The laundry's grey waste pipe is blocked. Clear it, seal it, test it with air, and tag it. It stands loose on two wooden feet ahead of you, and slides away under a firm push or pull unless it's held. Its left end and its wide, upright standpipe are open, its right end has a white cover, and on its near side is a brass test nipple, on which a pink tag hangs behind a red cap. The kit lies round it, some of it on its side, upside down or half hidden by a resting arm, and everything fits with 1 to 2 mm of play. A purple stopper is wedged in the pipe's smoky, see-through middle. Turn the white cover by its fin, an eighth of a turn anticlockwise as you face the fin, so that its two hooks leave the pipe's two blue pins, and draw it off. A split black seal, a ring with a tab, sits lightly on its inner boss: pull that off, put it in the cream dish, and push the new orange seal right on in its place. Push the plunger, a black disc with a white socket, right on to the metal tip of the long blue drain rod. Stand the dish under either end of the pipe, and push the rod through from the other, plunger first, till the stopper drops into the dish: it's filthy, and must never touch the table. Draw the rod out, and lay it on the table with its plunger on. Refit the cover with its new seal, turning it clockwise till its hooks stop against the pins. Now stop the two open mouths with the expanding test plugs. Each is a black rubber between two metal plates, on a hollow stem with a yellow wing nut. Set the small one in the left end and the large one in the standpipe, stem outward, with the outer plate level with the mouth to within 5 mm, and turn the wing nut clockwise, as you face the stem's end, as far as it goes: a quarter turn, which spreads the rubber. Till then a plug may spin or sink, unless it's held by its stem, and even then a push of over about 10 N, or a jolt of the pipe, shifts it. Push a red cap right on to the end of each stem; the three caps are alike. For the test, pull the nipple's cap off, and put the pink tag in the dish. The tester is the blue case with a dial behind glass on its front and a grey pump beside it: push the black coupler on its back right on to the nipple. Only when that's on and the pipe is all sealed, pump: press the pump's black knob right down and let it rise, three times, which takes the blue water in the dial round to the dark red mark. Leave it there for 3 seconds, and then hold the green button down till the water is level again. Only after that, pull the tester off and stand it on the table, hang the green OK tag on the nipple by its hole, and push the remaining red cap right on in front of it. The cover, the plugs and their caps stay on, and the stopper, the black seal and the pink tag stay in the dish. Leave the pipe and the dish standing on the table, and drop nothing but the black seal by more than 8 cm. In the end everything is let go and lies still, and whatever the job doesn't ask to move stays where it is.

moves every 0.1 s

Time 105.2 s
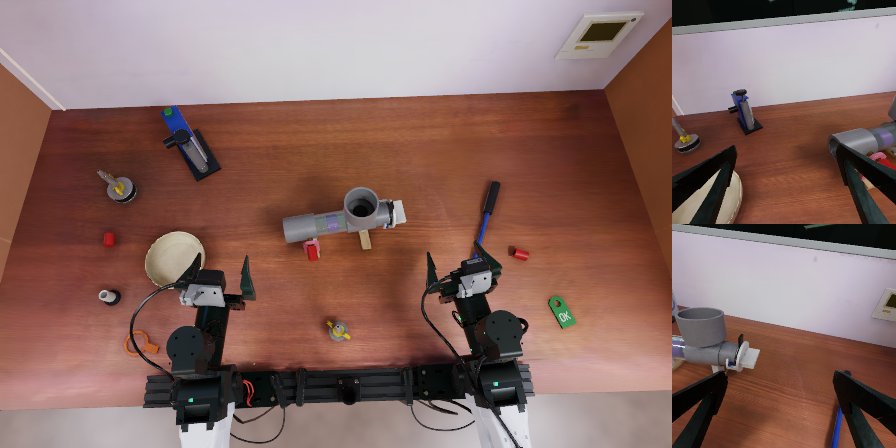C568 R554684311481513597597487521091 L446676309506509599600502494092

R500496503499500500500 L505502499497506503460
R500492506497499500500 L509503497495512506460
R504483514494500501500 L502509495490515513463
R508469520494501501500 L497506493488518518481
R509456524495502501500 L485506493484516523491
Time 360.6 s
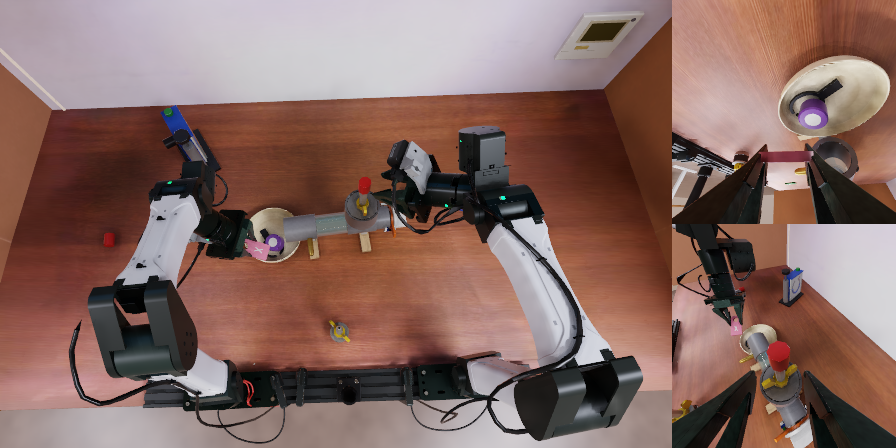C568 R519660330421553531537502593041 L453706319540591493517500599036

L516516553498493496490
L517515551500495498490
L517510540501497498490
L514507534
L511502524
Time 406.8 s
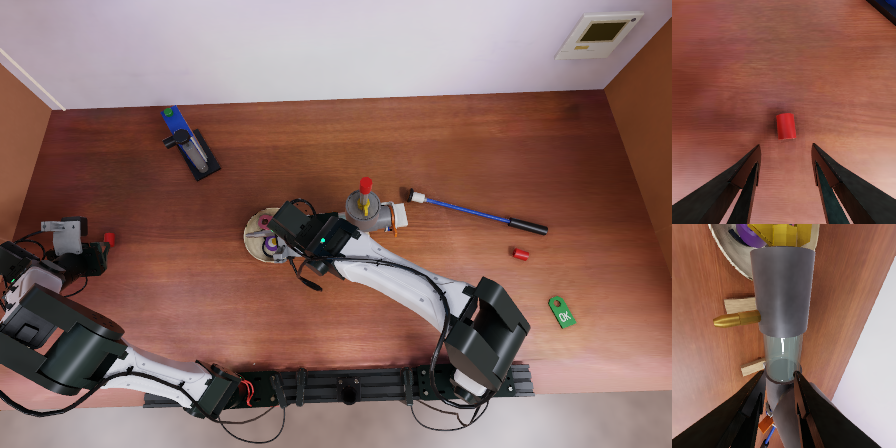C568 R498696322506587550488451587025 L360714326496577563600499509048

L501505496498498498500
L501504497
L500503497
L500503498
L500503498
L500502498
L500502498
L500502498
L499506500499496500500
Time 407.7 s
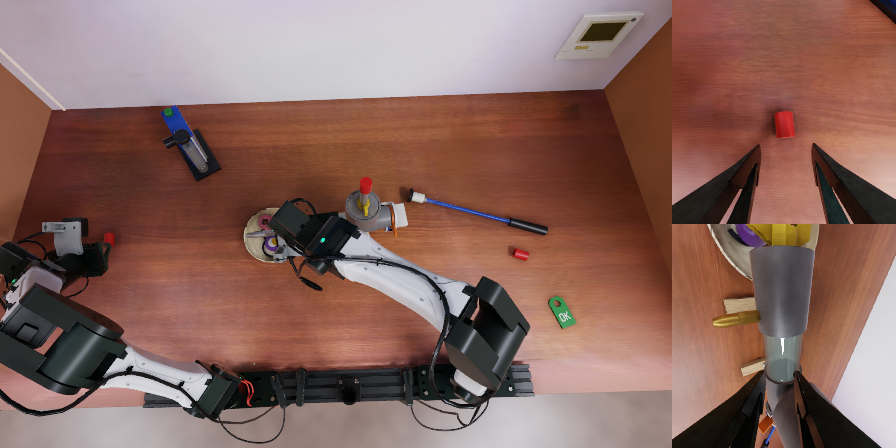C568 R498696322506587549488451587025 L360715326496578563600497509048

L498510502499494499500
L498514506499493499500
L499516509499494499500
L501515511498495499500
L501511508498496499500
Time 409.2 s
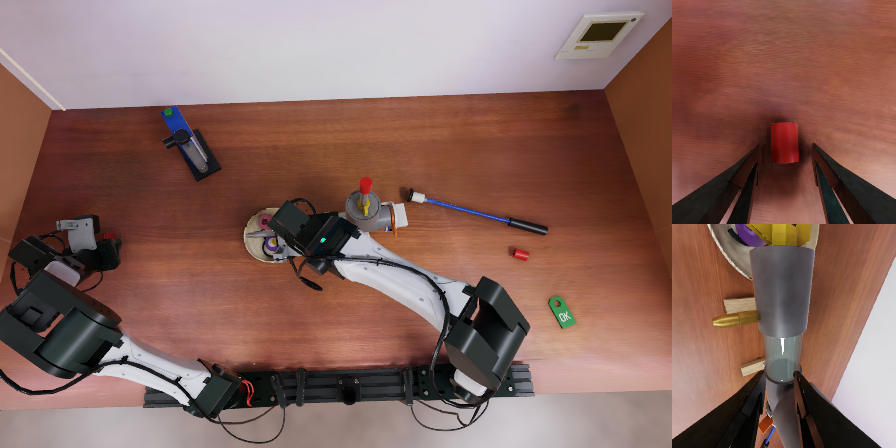C568 R498696322506587549488451587025 L359724331493578562599496517048

L498498505
L498498505
L498498504
L498498504
L498498504
L498498504
L498498504
L498499504
L498499503
L498499502
L498498501
L498498502
L498498501
L498498501
L498498501
L498498501
L498498501
L498498501
L498498501
L498498501
L498498501
L498498501
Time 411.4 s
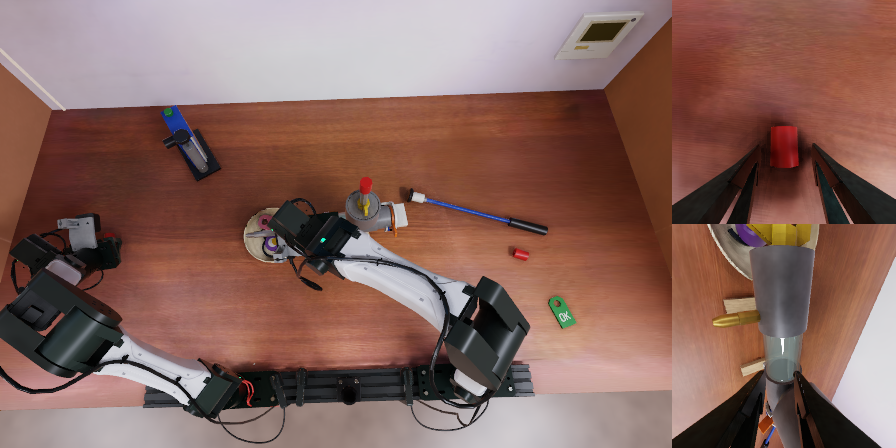C568 R498696322506587549488451587025 L359724332492578561599497517048

R501500502501502497540 L498498501500501501464
R501501504502504495540 L498498501500501501464
R500506507503505494529 L498497502500501501482
R501511510503504493512 L498498501500501501491
R502511509502503495506 L498497502500501501491
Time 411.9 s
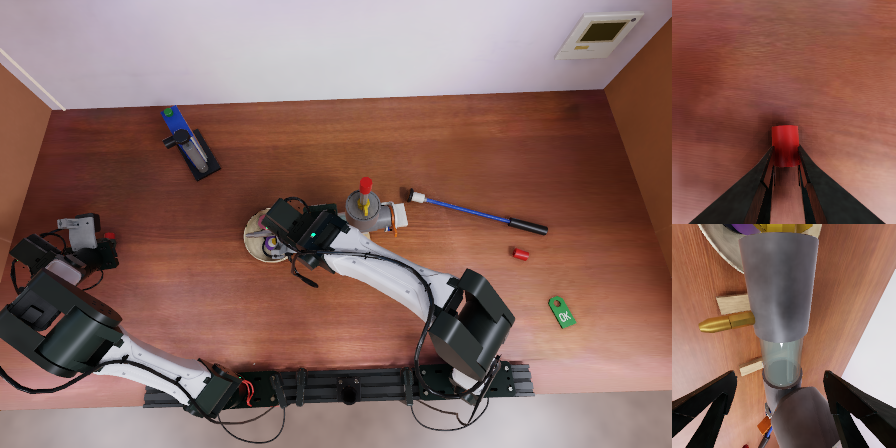C568 R498699324513587548489453587075 L359724332492579561599497517022

R502510508502502497500 L498497502500501501491
R502504505502501498500 L497488502501501502490
R501500504503501499500 L496480503502501503490
R501499504 L499470504503503504490
R501499504 L501460505503505504490
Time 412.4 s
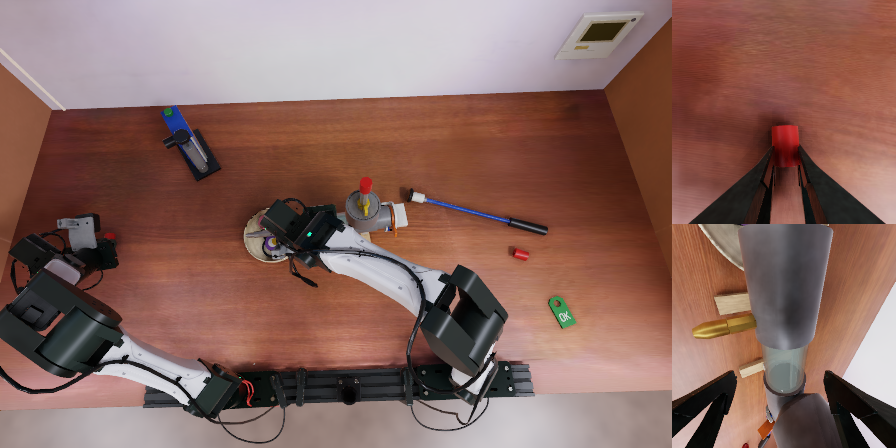C568 R499701324515586548488453588075 L360724331494580560598495517022

R501499504 L514452506505515506490
R501499504 L524446509507525509490
R501499503 L543451509508537510490
R501499503 L557459509509545509490
R501500502 L566466507509550508490
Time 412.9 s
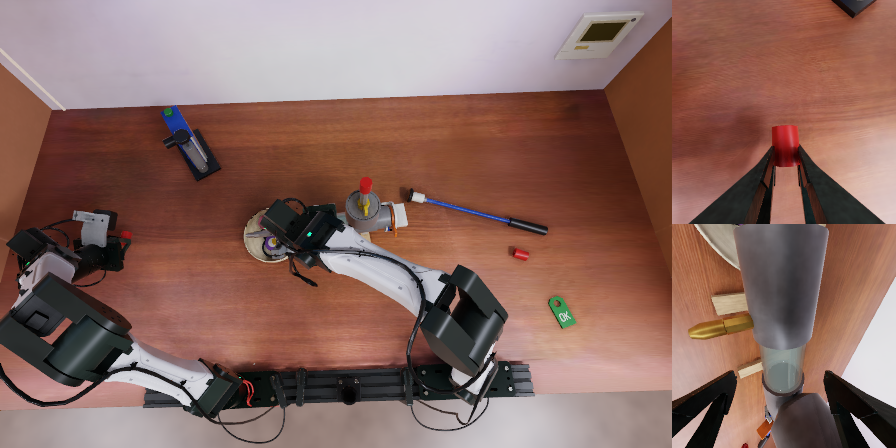C568 R498701325515586549488452587075 L378716329516581556598493483022

R501500502 L567469506509551508490
R501500502 L567473505510551506490
L566478505510550504490
L566480504510549503490
L565482503509548502490
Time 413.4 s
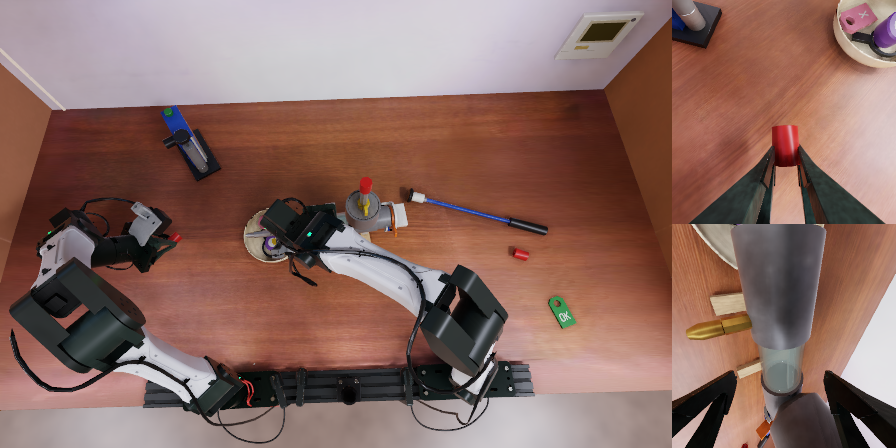C568 R498701325515586550488452587075 L409713327548581534569489429022

L567484502508548501490
L567487501507547499490
L562491501505539498490
R501502499 L556493500503532497490
R501502499 L542494501502520498490
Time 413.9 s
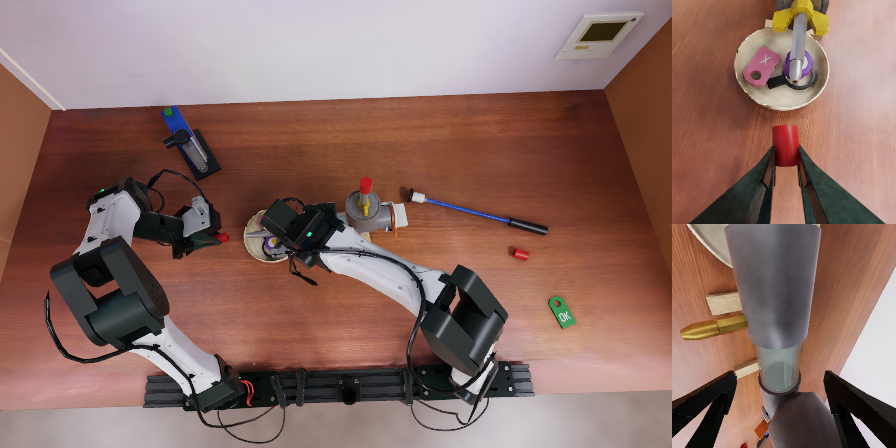C568 R498700326515585551489451586075 L438709325562578504522488403021

R501502499 L532495502501511498490
R501502499 L518496502501505499490
R501502499 L511496501
R501502499 L505496500
R501502498 L503496500
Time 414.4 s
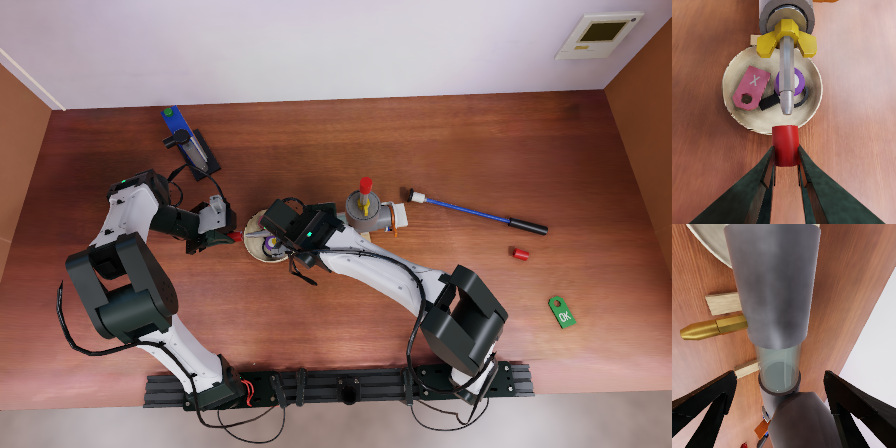C568 R499700326515585550489451586075 L444709326562578500514489402021

R501502499 L503496499
R501502499 L503496499
R501502499 L503495499
R501502499 L503495499
R501502499 L503496499
R501502499 L503495499
R501502499 L503495499
R501502499 L503495499
R501502499 L503495499
R501502499 L503496499
L503496499
L503496499
L503496499
L503496499
L503496499
L502496499
L502496499
L502496499
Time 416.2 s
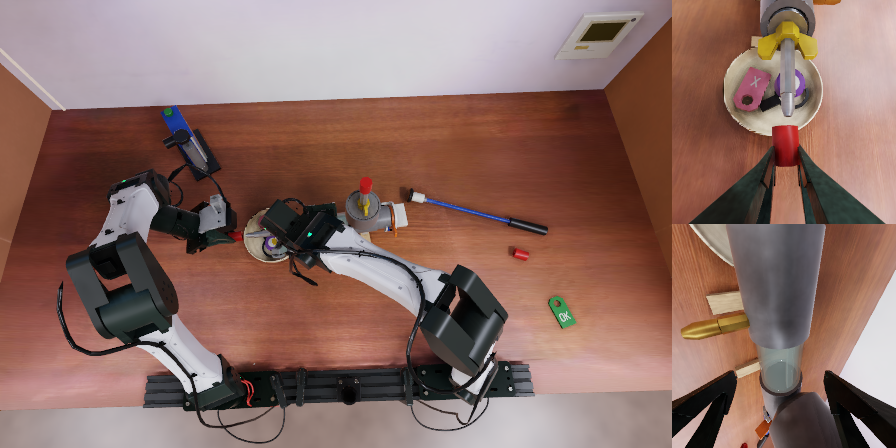C568 R499701325515585550488451586075 L444709326563578500514488402021

L501497499
L501497499
L501497498
L501497498
L501497498
L501497499
L501497499
L501497499
L501498499
L501498499
R499504501499499500500 L501498499
R499508502 L500498499
R500515506 L500498499
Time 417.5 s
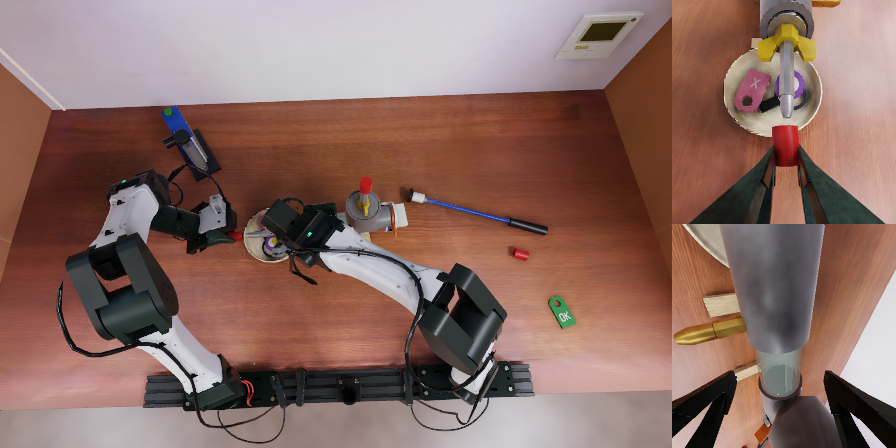C568 R498702326515585551489451586075 L445708326563578500515489402021

R502519509
R503520509
R503519508498498499500
R501513505498497499500
R500508503
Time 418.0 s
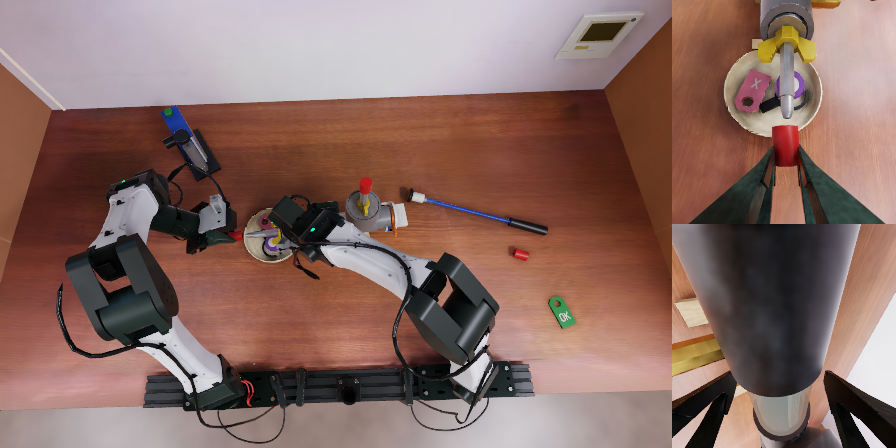C568 R500710330515585550490451587075 L445708326563578501515489402021

R499503500499498500466
R499501500499498500466
R499500499499498500484
R499500499499498500492
R499500499499498500492
R499500499499498500492
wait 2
R499501498
R499502498
R501507494496498499490
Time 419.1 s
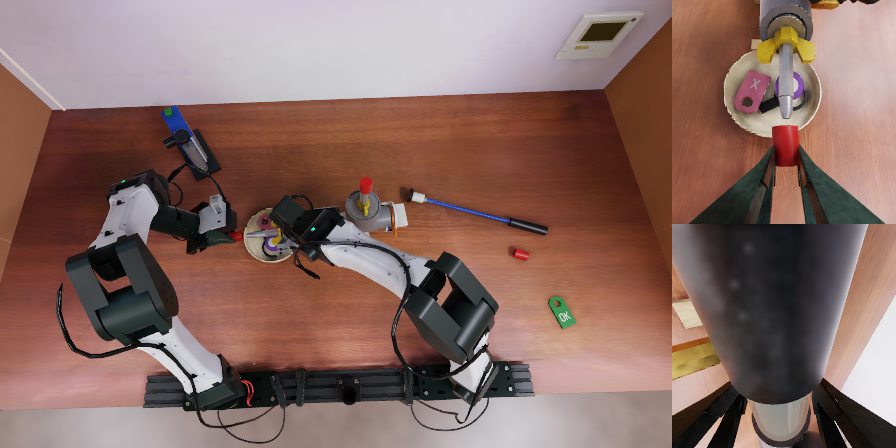C568 R500710331515585550490451587051 L445708326563578501515489402021

R502511491494498498490
R502512491494498498490
R502515489493497498490
R502518488492497498490
R503520486491497497490
R504523485490497497490
R503524485490497497490
R504526484489497497490
R505528483489497496490
R505528483489497496490
R505528483489497496490
R505528483489497496490
R505528483489497496490
R505528483489497496490
R505528483489497496490
R505528483489497496490
R505528483489497496490
R505528483489497496490 L502500500501501499490
R505528483489497496490 L503500501501502499490
R505528483489497496490 L506500501500503498490
R505528483489497496490 L507500501500503498490
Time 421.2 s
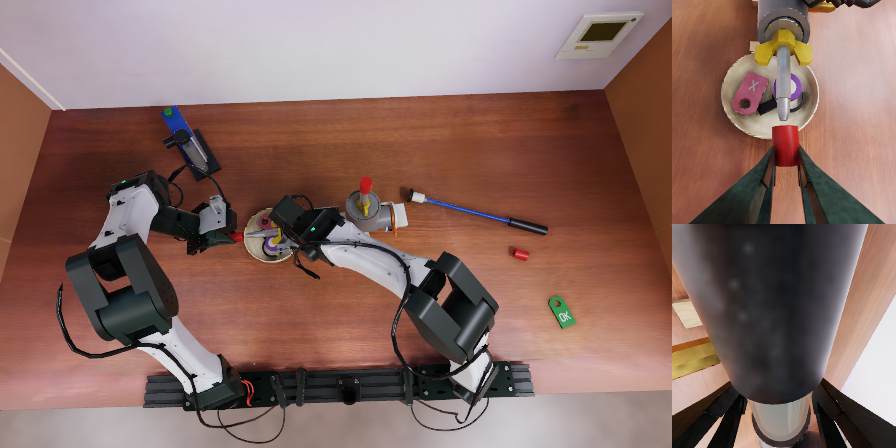C568 R500710331515585550490451587051 L445708325564577500514488402021

R505528483489497496490 L509501503
R505528483489497497490 L510502504
R505528483489497496490 L511502504
R505528483489497496490 L512502504
R505528483489497496490 L512502504
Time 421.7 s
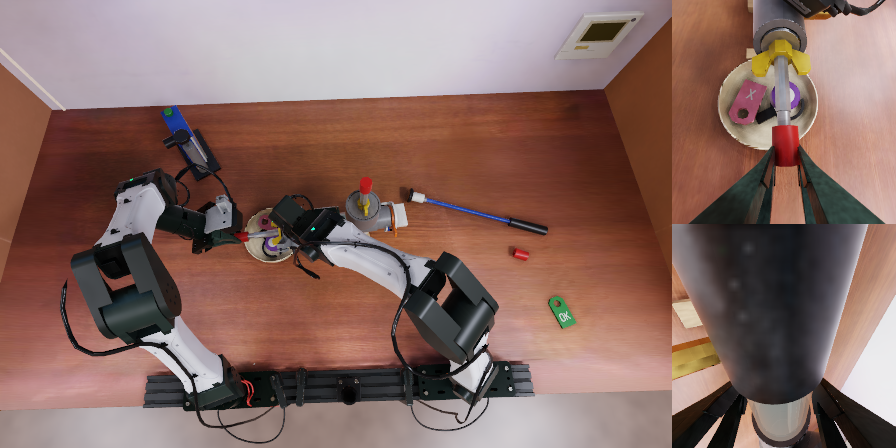C568 R500710331515585550490451587051 L449708325564576498511488401021

R505528483489497496490 L511501504
R505528483489497496490 L510498505501499499490
R505528483489497496490 L510497505501499498490
R505528483489497496490 L512497505502500496490
R505528483489497496490 L514496505502500495490
